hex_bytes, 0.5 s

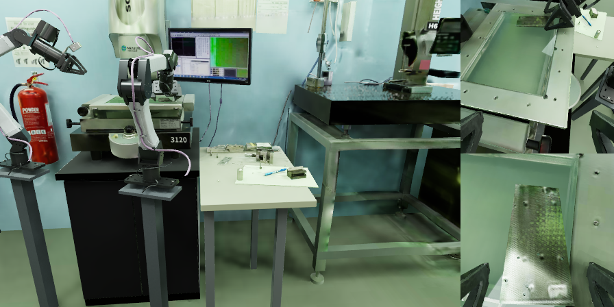R -293 224 1442, -21 69 70, 96 1 28, 83. L -620 103 1375, 79 55 25, 30 0 -95, 90. Camera 515, 0 32 95, 100 -1 0

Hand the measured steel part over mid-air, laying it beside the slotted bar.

80D7F98087FE8097FED0F800800800800800800000
